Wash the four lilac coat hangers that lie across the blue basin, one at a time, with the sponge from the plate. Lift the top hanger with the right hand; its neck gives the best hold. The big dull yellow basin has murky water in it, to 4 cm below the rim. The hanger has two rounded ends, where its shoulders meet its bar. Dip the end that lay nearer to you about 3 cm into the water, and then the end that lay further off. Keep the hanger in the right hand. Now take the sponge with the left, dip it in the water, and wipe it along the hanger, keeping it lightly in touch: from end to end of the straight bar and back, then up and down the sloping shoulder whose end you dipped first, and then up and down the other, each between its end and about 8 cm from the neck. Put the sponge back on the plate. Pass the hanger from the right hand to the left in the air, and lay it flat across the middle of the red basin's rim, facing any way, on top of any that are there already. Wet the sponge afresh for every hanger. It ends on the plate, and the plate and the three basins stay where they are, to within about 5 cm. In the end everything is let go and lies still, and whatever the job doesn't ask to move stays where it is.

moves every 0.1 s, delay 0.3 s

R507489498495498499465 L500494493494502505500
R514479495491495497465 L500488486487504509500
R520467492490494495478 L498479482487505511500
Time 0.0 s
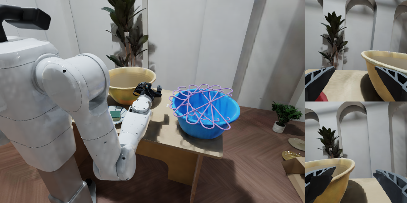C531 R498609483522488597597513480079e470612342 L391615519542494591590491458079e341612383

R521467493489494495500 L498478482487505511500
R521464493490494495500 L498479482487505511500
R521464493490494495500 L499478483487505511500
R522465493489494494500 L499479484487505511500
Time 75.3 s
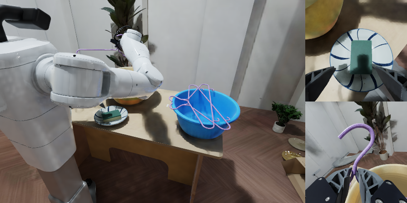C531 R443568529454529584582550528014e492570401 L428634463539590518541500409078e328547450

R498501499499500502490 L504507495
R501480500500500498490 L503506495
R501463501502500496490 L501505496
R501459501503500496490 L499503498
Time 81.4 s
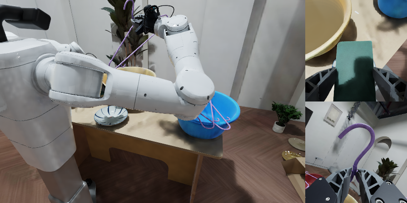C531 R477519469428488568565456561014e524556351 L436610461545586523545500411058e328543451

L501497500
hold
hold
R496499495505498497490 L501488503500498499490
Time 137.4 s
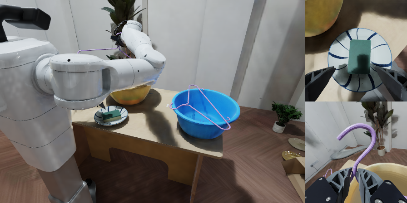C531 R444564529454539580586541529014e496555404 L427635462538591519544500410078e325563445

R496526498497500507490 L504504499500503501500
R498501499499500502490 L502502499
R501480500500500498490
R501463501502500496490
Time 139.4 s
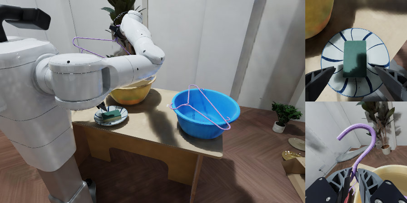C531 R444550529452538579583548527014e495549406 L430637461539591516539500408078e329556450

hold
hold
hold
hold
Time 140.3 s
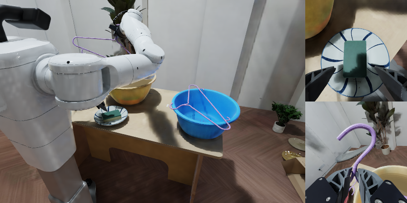C531 R443550529452539579583548528014e495549405 L430637461539591516539500408078e330554450

R521489478508497496490 L507528503500500497500
R522487475509497495490 L507528502500500498500
R522486474509496495490 L508525504
R522486474509496495490 L507524502
R523486474510497495490 L506518503
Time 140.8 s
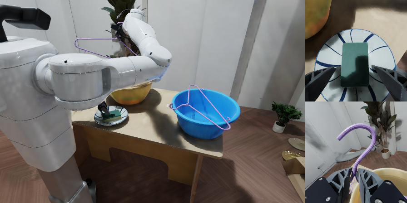C531 R449546521451533580585539536014e503550398 L434645463544588518539500408078e332558451

R523486474510497494490 L504514502
R522486473509497494490 L502507501500500500460
R522485473509496495490 L500503500500500500460
R522485473510496495490 L499501500500500500460
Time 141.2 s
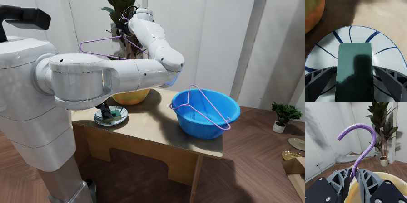C531 R457540510448527581585527545014e512550388 L437652464544588518539500408078e336561451

R522486474511497494490 L499501500500500500460
R519487473511496494490 L499501500500500500460
R518487473510496494490 L499501500500500500460
R518488474510496493490 L499494500
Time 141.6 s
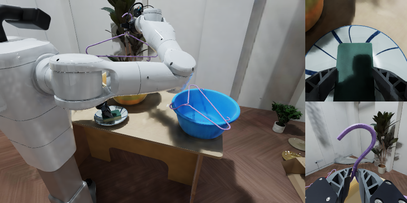C531 R465534500446519582584512553014e519549376 L437653464544588518539500408058e337562452

R516487475511496493490 L499487500
R514488476511496494490 L501474500
R512489476511496494490 L502466500501499499490
R511490477510496494490 L503462501e490494497
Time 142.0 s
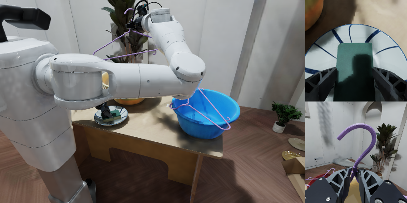C531 R472529489442512580581496559014e522548365 L436652463544588518539499408058e336561451

R509491478510496494490 L503462500501498498490e490494497
R507491479511496493490 L503461499501498498490
R506492479511496493490 L502461498502499498490
R505492479510496494490 L502461500502498498490
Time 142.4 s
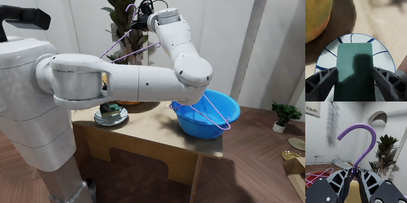C531 R475525481438506578576482562014e524548358 L436640463543588519541499409058e333558451

R503493480510496494490 L502462499
R502496489506498496490 L502475501
R501497491505498497490 L502478501502499498490
R499496489507497496490 L500478499
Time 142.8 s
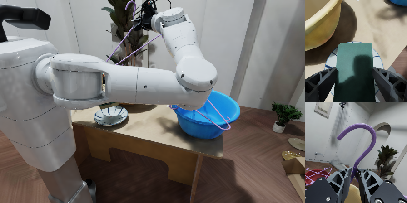C531 R477521473433500575570465562014e525547351 L436626462544588520544499410058e330554450

R500496488507497496490 L502475500
R500498493503499498490 L502484502
R500499495503499498490 L501486501502499499490
R498498494504499497490 L500487500
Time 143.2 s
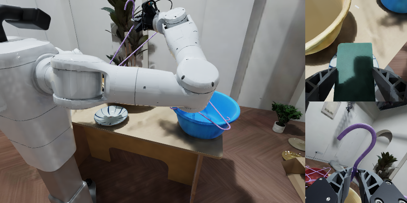C531 R477519469431497572565455561014e525547348 L436618462545587522545499411058e329551450

R499499494503499498490 L502486500
R499498495502499498490 L501488501e499489500
R499499496502499498490 L501489500e499488500
R499498496503499499490 L500491500501500499490
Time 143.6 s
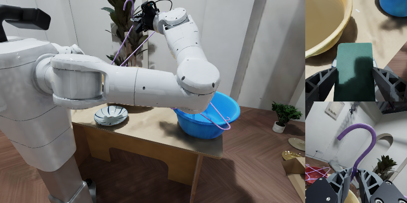C531 R476518467429495570563450560014e525547346 L436613462545586523546500411058e328548450

R500498495503499499490 L500491500
R500499496502499498490 L500492500
R500499497 L501494500
R500499498 L501496500
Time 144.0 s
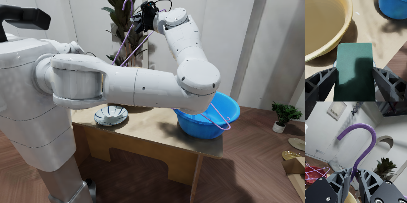C531 R476518466428494569561447559014e525547346 L436610462545586523546500411058e328545451

R500499499 L501497500
L501497500
L501498500
L501498500
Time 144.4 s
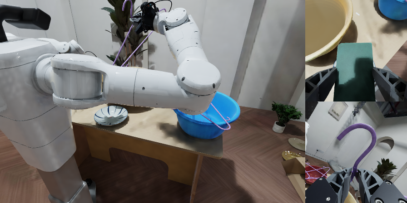C531 R476518465428495569560446559014e525547345 L436608462545586524546500411058e328545450

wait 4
R496499495504498498490 L501489503500498499490
R492497490509496495490 L501478506501497498490
R490498488510496494490 L505477518502496498490
R490498489510496494490 L506484528502496498490
R490498489510496494490 L507493534501496498490
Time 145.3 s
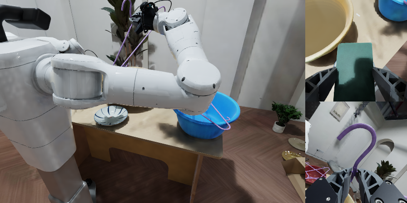C531 R475517463426493567557441557014e525547345 L436605462546586524547500412058e328544451

R490498489509496495490 L507498535501497498490
R490498490509496495490 L507501535500497499490
R491498490509497495490 L506502534500496499490
R492497491508497495490 L507502535500496498490
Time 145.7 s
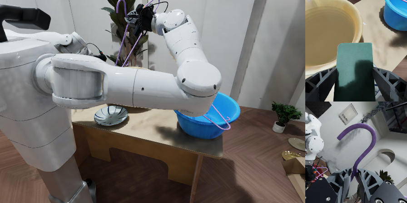C531 R470516458421491561548428551014e525547344 L439600473547583529551501414058e330542451

R492497491507497495490 L507502534500497498490
R492497492507497496490 L506503535500497499490e512495505
R492497492508497496490 L506503534501497499490e513493505
R493498493507497496490 L505506536501496499490
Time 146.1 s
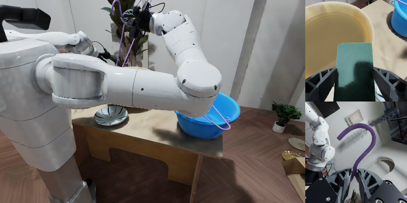C531 R467515454418490556540419543014e525547343 L442600486548582531554500416058e333543453

R494498493506497497490 L505509534500496499490
R494498493506498497490 L505516532500496499490
R494498494505498497490 L505521530500497499490
R495498494505498497490 L504527525
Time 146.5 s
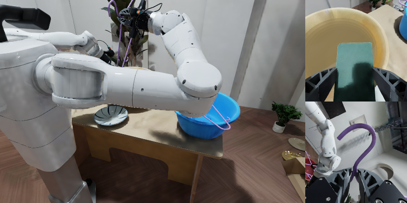C531 R463514450414489550532412535014e525547343 L446601502548580535558500419058e339542455

R495498495505498497490 L503529523500497500490
R495498496504498498490 L502533518
R495498496504498499490 L501536514
R496498497 L500538510499499500490
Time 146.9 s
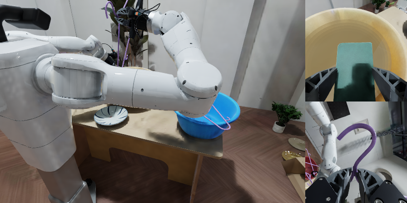C531 R461514448413490548527409530014e525547342 L449608512549579537560500420058e345545456

R498499499 L500538509
L499535507
L499532506500498500490
L498508501500500496490
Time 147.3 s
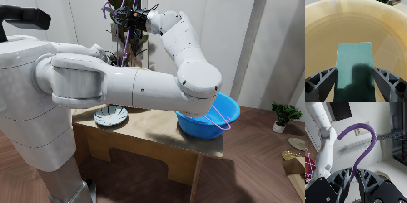C531 R460514447412489545525407527014e525547343 L450620517549579538561500421058e349550457

L497487496499504493490
L497470497499505491490
L499465496499505489490
L499465495499506488490
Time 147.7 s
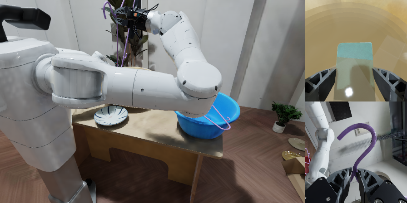C531 R460514447412489545525407526014e525547343 L450627518552577537560497420058e350553457

L497466494500506489490
L497466492500506488490e476501492
L498466490499506487490e477504491
L497469487498507486490
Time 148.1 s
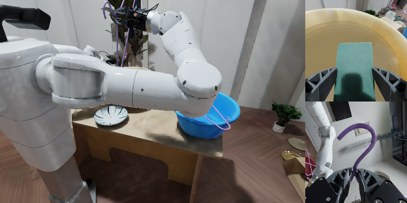C531 R460514447412489545525407526014e525547343 L449612516567567530551486415058e340550455

L497470485499507486490
L495473482499507486490
L496475479499508485490
L495478476498508484490
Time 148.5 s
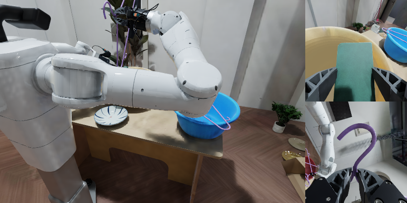C531 R460514447412489545525407527014e525547343 L449598511582553522539476411058e331550451

L495481474498508484490
L495483472498508485490
L495484471498508485490
L494483471498509484490
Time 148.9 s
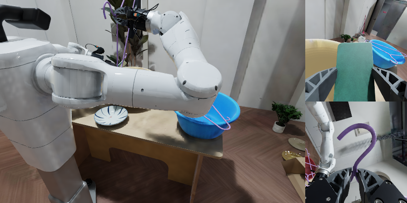C531 R460513447412489545525407527014e525547343 L448587501594532510521468408058e324552447

L494484472498509484490
L494485473498508485490
Re500505502 L495485471498508485490e494514492
Re500505502 L495485473499507486490e496514494
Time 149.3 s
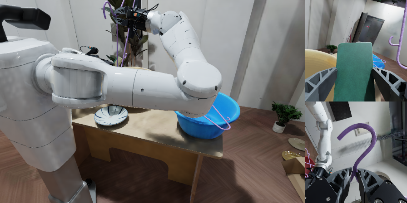C531 R460513447412489545525407527014e525547343 L446580490599513499503464407058e320554444

L496487478499506488490
L496490483498505490490
L498496491499503494490
L499497492499502496490
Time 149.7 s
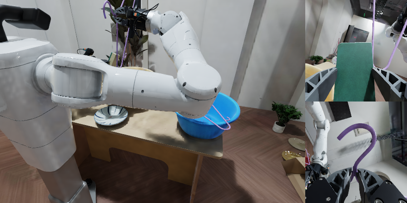C531 R460513447412489545525407527014e525548343 L444572478599490486484464408058e318558442

L498495491499502495490
L498495491499503495490
L498497493499502496490
L498497494500502496490
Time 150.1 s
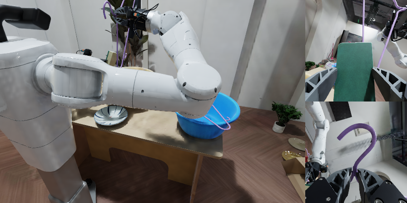C531 R460513447412489545525407526014e525548343 L443569474597481483477465409058e318560441

L498497493500502497490
L499497495499502497490
L499497495499502497490
L499500497
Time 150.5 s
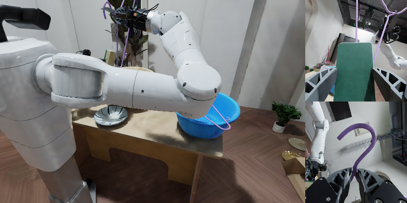C531 R460513447412489545525407526014e525548343 L443568472595477480472466410058e318560441

hold
hold
hold
L513502496
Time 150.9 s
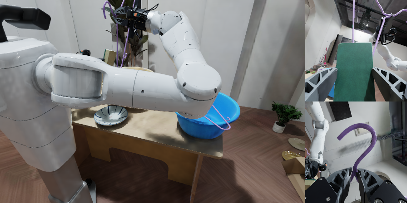C531 R460513447412489545525407527014e525548343 L443567470594474478470466411058e319561442

L527503493500501499490
L533504489
L530506491500502499490
L521505493
L514504497
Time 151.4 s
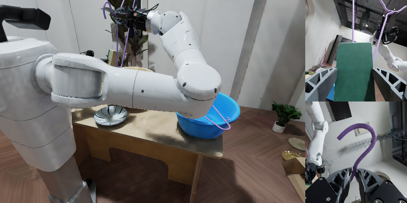C531 R460513447412489545525407527014e525548343 L449567468594473477469466411058e322563444

L508494502
L507484505
L507477507
L507475506e505499503
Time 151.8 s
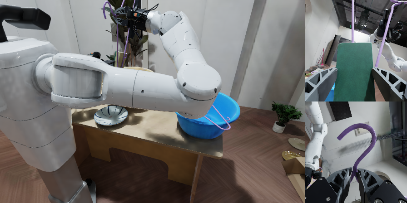C531 R460514447412489545525407527014e525548343 L457568466593472476467466412058e328565446

L507476506e506500503
L506476507500501499490
L506477507
L506476508
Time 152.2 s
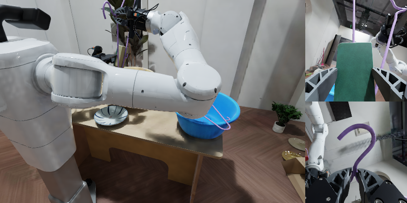C531 R460514447412489545525407527014e525548343 L460560468593473476467466412058e330564448

L507476507
L507476507
L507476507
L506476508
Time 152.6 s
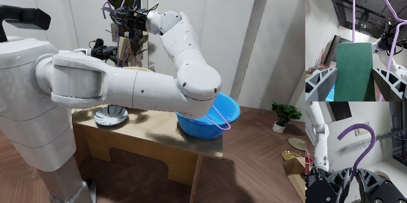C531 R460513447412489545525407527014e525548343 L463550471593472475466466412058e332562450

L506476508
L506476508500501500490
L507476507e511498505
L507476507e511498504
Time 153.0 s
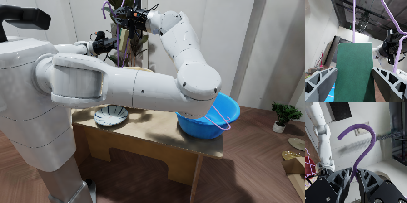C531 R460513447412489545525407527014e525548343 L465542473593472475466466412058e335559451

L506476507
L506476508
L506475508
L506476508
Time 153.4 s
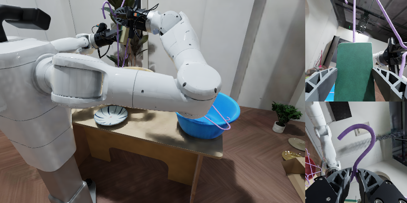C531 R460513447412489545525407527014e525548343 L468532476592472474465465413058e339557453

L506476507
L507476507500500499490
L507476507
L506476507
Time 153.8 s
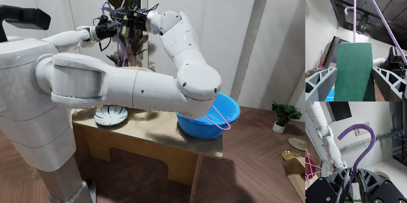C531 R460513447412489545525407527014e525548343 L470523479592472474465465413058e343554455

L506475508
L506476508e516494504
L506476507500501500490e516494503
L506475507
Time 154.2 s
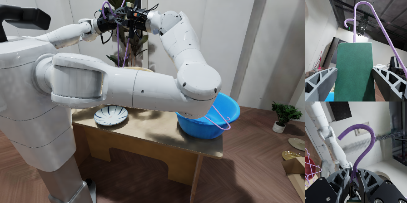C531 R460513447412489545525407526014e525548343 L473515481592471474464466413058e347551457

L506476508
L506476507
L506476507
L506475507
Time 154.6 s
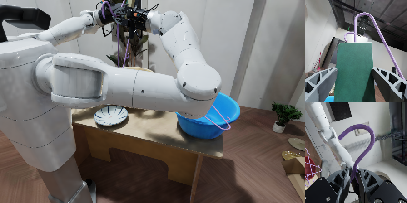C531 R460513447412489545525407527014e525548343 L475506484592472473464465414058e353547458

L506475507
L506475507
L506476507
L506476507500500499490
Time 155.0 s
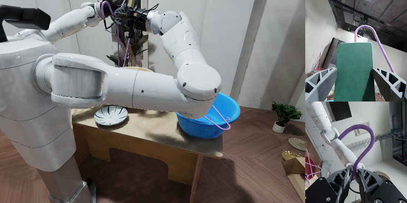C531 R460513447412489545525407526014e525548343 L478497487592472473464465414058e359542458

L506476507
L506476507
L506476508
L506477508
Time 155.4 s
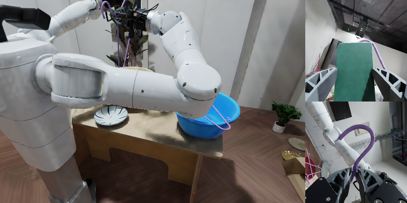C531 R460513447412489545525407526014e525548343 L481487489592471472463465414058e367535458

L504487506
L501496503e509497498
L500501501
hold
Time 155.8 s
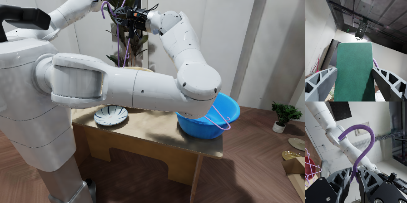C531 R460513447412489545525407526014e525548343 L483478491591470472463466414058e373529456

hold
hold
hold
hold
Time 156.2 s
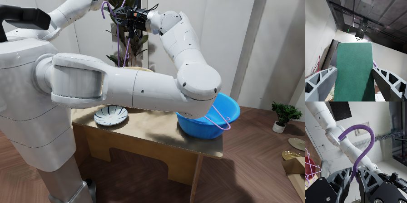C531 R460513447412489545525407526014e525548343 L483478492591471472463466414058e373530456

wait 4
L497514496500502500490
L493528492500504499490
L494525495
L495525493
L493528489499501499490
L494524492
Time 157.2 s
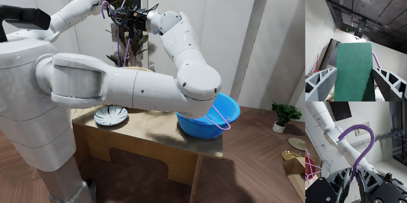C531 R460513447412489545525407526014e525548343 L481486490591470470460466415058e370535457

L495524491
L493527490
L494524493
L495524492500501500490
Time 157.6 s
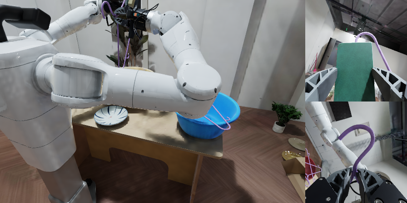C531 R460513447412489545525407526014e525548343 L479495487590470470460465415058e364542458

L493529490e488523498
L495525492e491520498
L494522492
L492527490
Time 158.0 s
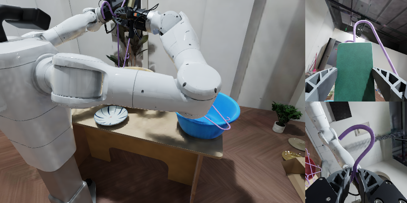C531 R460513447412489545525407526014e525548343 L476505484590469469459466415058e358548458

L495524493
L495525492499501501490
L493529490
L495526493
